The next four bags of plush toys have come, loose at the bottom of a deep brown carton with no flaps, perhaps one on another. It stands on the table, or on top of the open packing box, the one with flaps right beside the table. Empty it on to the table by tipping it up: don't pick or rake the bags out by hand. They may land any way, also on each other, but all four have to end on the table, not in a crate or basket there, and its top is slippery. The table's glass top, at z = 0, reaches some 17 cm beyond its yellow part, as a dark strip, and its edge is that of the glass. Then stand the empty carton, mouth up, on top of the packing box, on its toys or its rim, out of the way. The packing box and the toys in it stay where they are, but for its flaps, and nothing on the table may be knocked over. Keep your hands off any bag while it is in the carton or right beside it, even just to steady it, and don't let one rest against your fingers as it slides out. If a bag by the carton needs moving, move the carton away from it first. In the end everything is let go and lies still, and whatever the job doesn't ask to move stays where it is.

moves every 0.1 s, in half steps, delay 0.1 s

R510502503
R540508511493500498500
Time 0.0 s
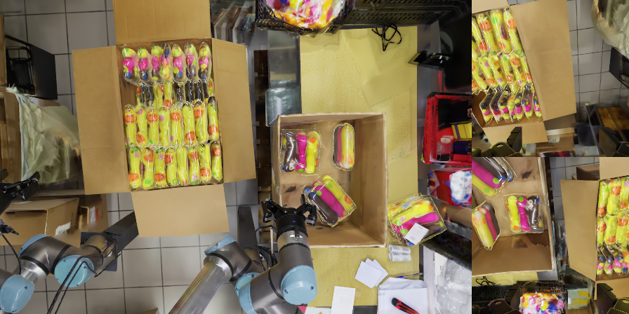C593 R538731211504587549400500507088 L346732227504587549400499509088

R584518521487500498500
R641532533480500497500
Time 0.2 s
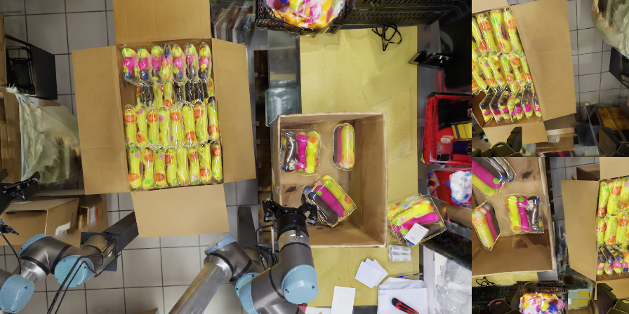C593 R541732211504588548400500507088 L346732227504587549400499509088

R697552541471500495500
R747578544464498496500
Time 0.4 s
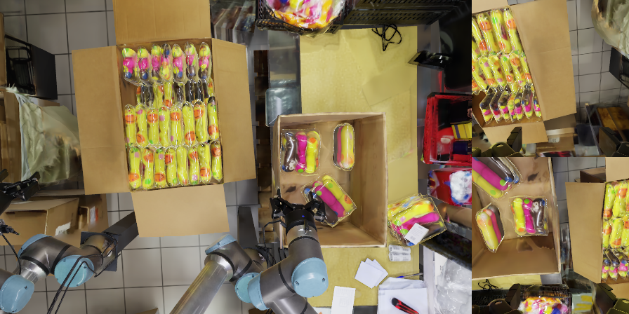C593 R549734214505590544400501507088 L346732227504587549400499509088

R703568534471498497500
R731592529466496499500
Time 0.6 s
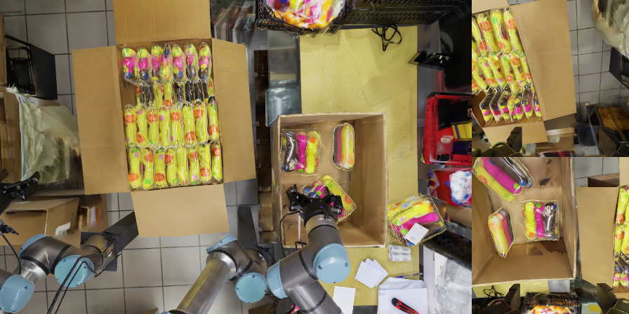C593 R564738216505593537400503507088 L346732227504587549400499509088

R753618519465494502500
R706598512471496502500
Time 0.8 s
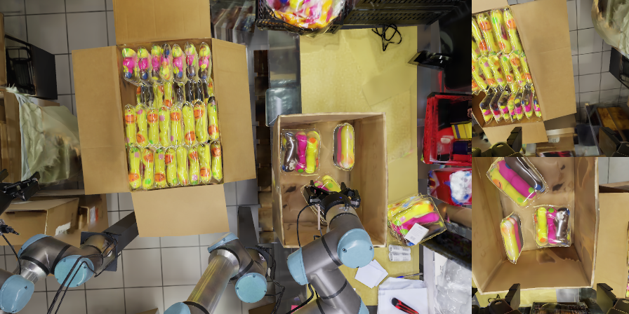C593 R577744218505595531400503506088 L346732227504587549400499509088

R732626501467494503500
R745652490464492506500
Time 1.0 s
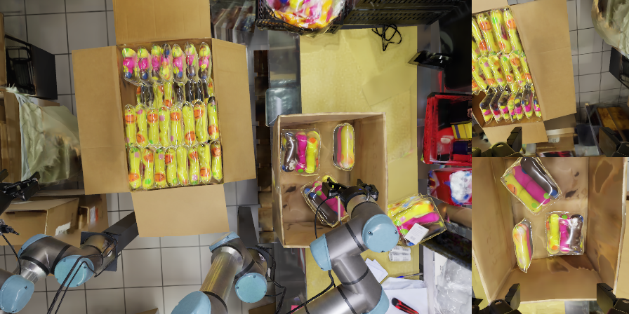C593 R591751219504597525400503505088 L346732227504587549400499509088

R695626488472494504500
R706648476470492506500
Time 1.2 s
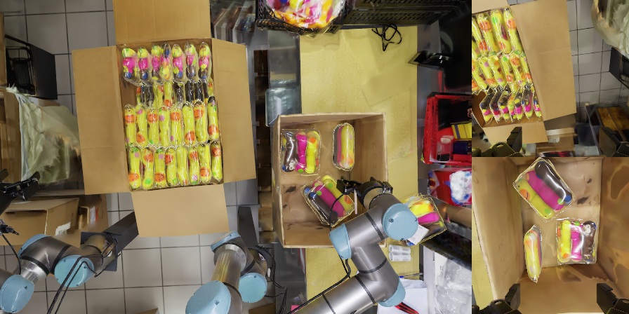C593 R605759218503598517400502503088 L346732227504587549400499509088

R701658467471492508500
R655628471477494506500
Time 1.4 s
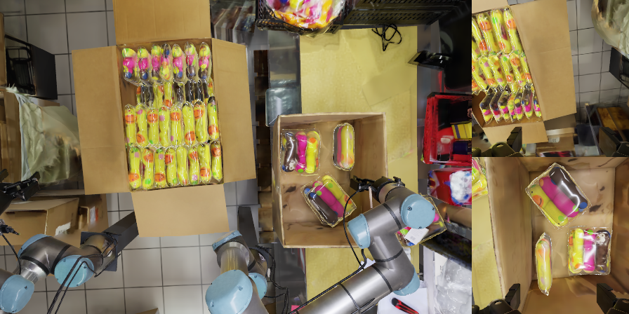C593 R616768217501599512400501501088 L346732227504587549400499509088

R649632466477492508500
R626620466479494507500
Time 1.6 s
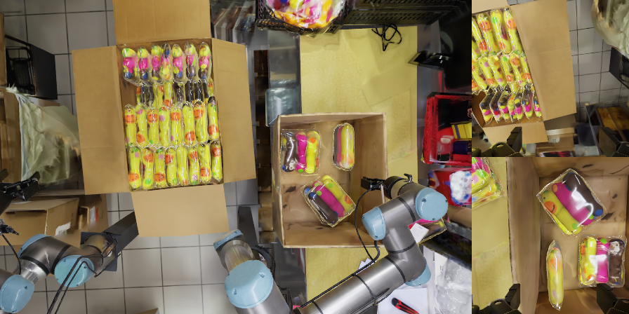C593 R626776215499600507400499500088 L346732227504587549400499509088

R602600470483494506500
R570572477489496504500
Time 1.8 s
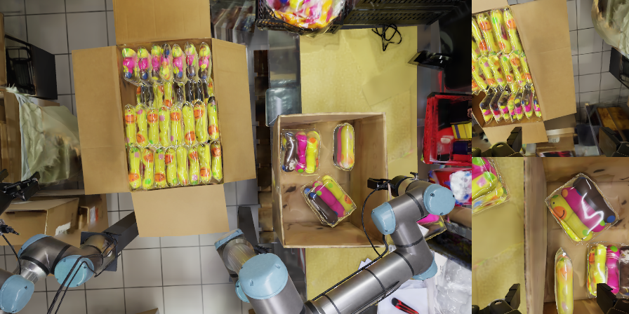C593 R634783213498600502400498499088 L346732227504587549400499509088

R544544487492498503500
R525524491
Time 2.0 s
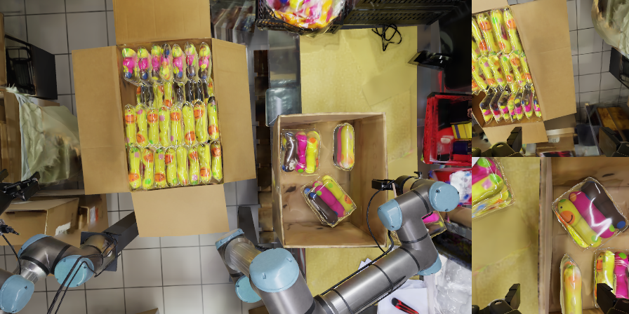C593 R637787212497600500400497498088 L346732227504587549400499509088

R513512495
R508506497
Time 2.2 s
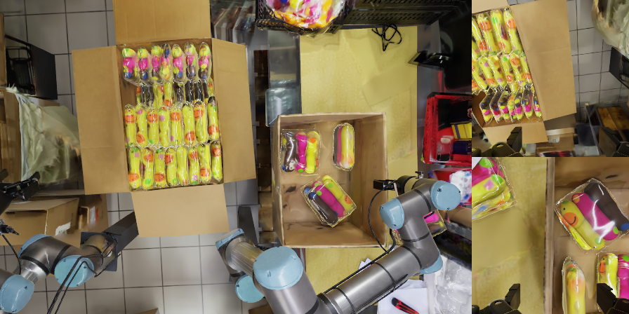C593 R639788211497600499400497498088 L346732227504587549400499509088

R504502499
hold
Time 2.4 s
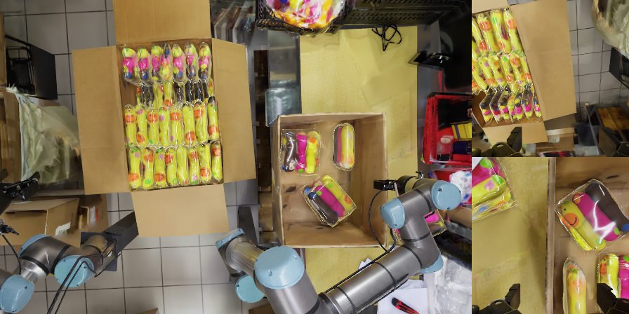C593 R639789211497600499400497498088 L346732227504587549400499509088

hold
hold
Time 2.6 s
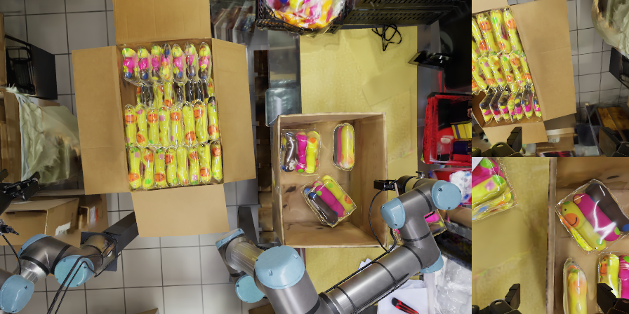C593 R639789211497600499400497498088 L346732227504587549400499509088

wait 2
R501528502
R503588503
R501648502
R497664499
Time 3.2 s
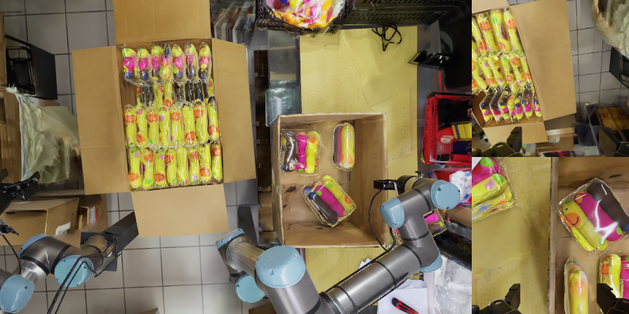C593 R640794212497600499400497498088 L346732227504587549400499509088

R495632498
R495588498
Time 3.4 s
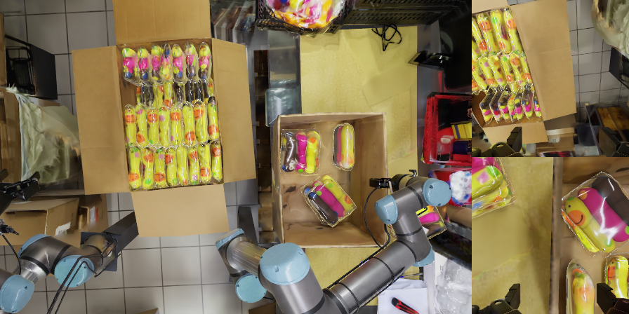C593 R640804212497600499400497498088 L346732227504587549400499509088

R495550498
R497526499
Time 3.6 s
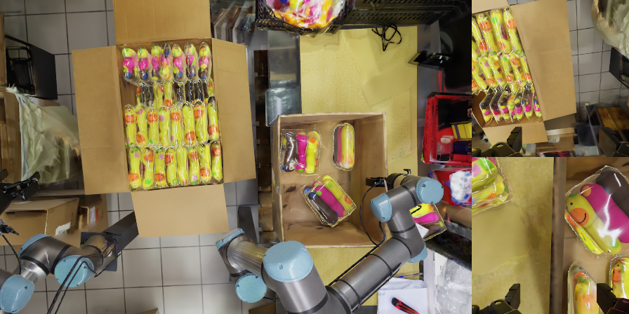C593 R640809211497600499400497498088 L346732227504587549400499509088

R497514499
R497508499
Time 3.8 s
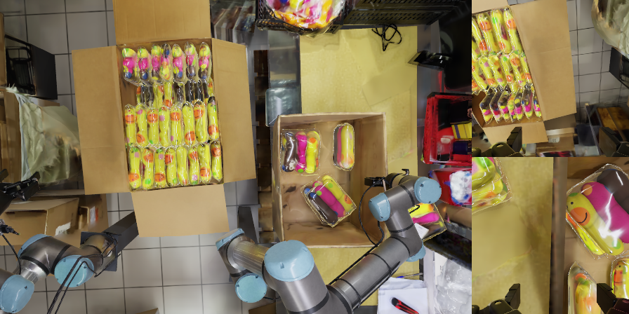C593 R639810211497600499400497498088 L346732227504587549400499509088

R497504499
hold
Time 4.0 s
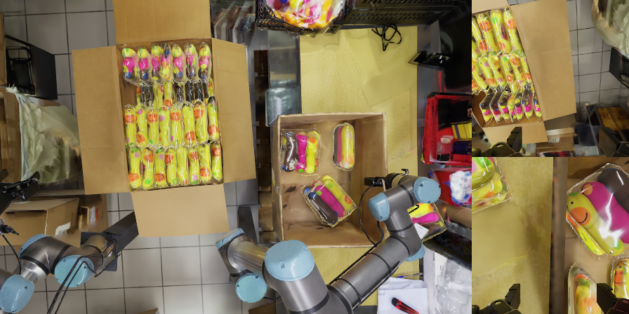C593 R639811211497600499400497498088 L346732227504587549400499509088

hold
hold
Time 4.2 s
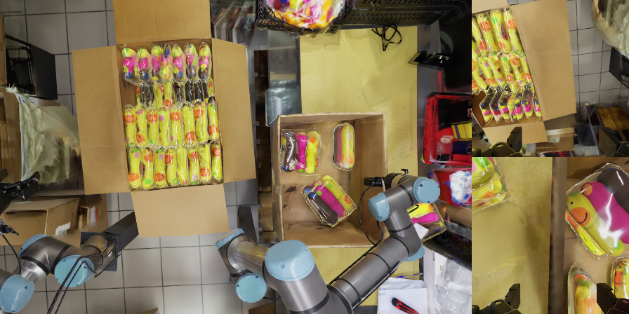C593 R639811211497600499400497498088 L346732227504587549400499509088

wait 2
R500498500502500499460
R500498500502500499460
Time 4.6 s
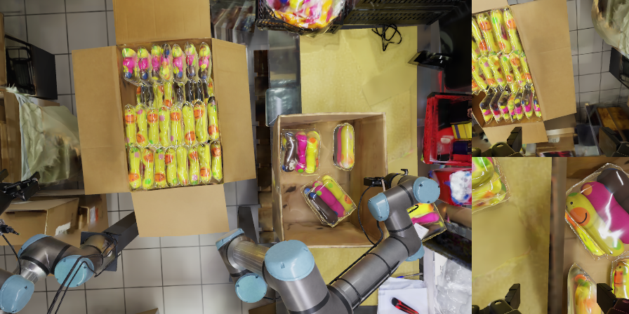C593 R639811211497600499400497498088 L346732227504587549400499509088

R501498502502500499460
hold
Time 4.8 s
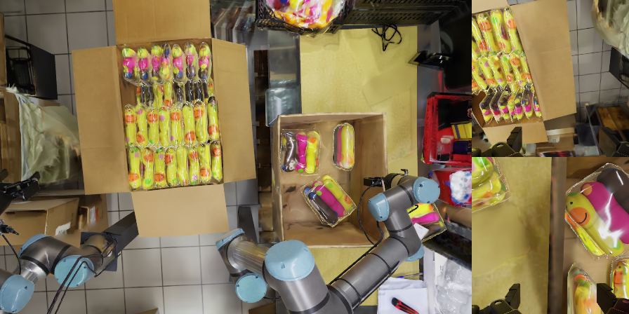C593 R639811211497600499400497498072 L346732227504587549400499509088

R501498502500500500460
R500498500500500500460
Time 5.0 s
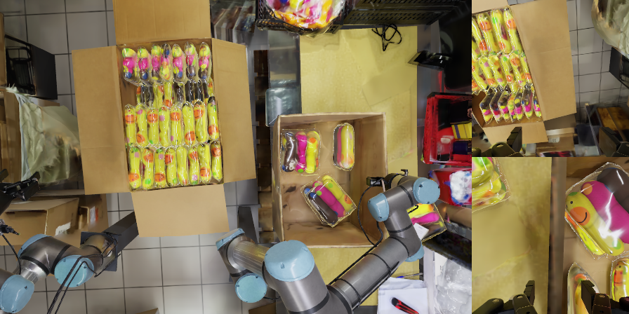C593 R639811211497600500400497498048 L346732227504587549400499509088

R500500500500500500460
R500500500500500500460
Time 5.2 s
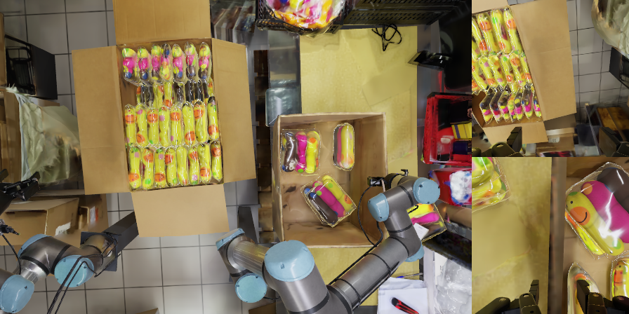C593 R639811211497600500400497498034 L346732227504587549400499509088

R500500500500500500466
R500500500500500500481
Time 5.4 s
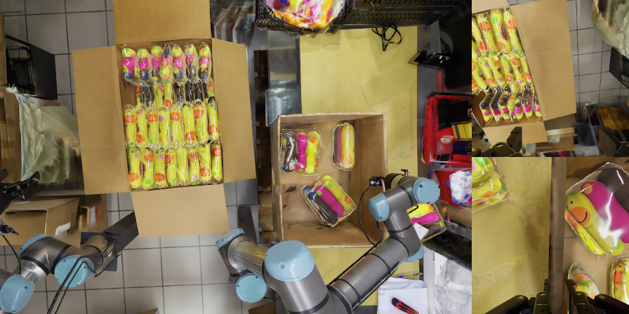C593 R639811211497600500400497498013 L346732227504587549400499509088

R500500500500500500487
R500500500500500500487
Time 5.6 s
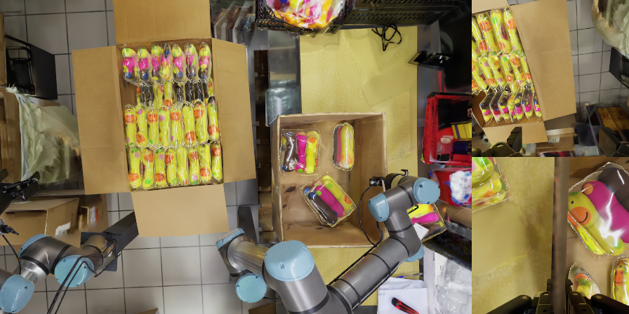C593 R639811211497600500400497498013 L346732227504587549400499509088

R500500500500500500487
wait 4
R500480500
R500460500
R497418510
R496380518
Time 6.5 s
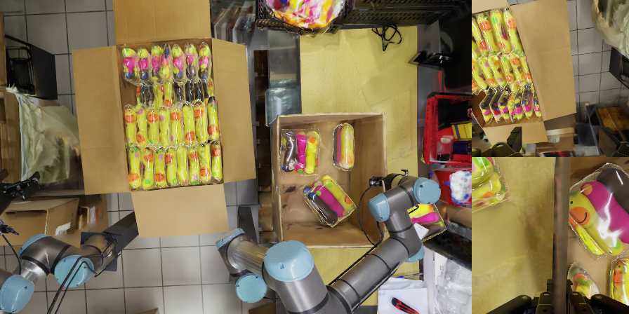C593 R639808211496600500400496498013 L346732227504587549400499509088

R487352536501496496490
R480334552499494492490
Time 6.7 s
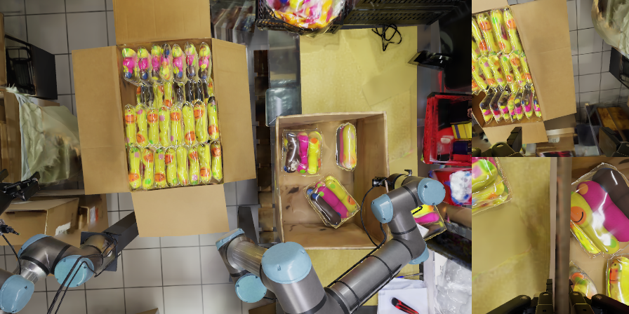C593 R639801212497600500400497498014 L346732227504587549400499509088

R482368545499494492490
R476366557502490487490
